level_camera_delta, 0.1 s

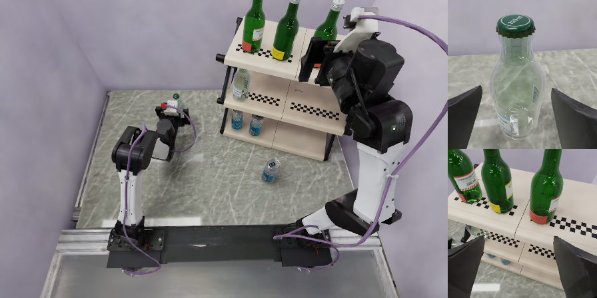R 248 389 490, -2 10 100, 100 0 2, 85. L -190 856 719, 9 -7 99, 100 0 -9, 85. Camera 949, 2 86 51, 100 -2 0

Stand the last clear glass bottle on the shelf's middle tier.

R500500500500500500501 L501510520503500500501
